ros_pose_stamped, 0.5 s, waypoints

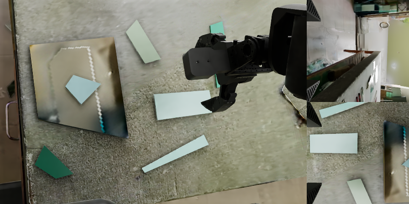R 323 -389 115, 1 0 -100, 100 3 1, 104. L 584 235 75, 94 -14 -30, -15 -99 1, 108. Camera 158 -1 845, 16 -34 -93, -13 -94 33
right_pose: {position: {x: 0.3227, y: -0.3891, z: 0.1151}, orientation: {x: 0.696, y: 0.718, z: 0.004, w: 0.004}}
right_gripper: {position: 0.1041}
left_pose: {position: {x: 0.5836, y: 0.2348, z: 0.0751}, orientation: {x: 0.805, y: -0.056, z: 0.589, w: 0.049}}
left_gripper: {position: 0.1078}

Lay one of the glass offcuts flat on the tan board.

right_pose: {position: {x: 0.2876, y: -0.4157, z: 0.0476}, orientation: {x: 0.697, y: 0.717, z: -0.004, w: -0.001}}
right_gripper: {position: 0.0778}
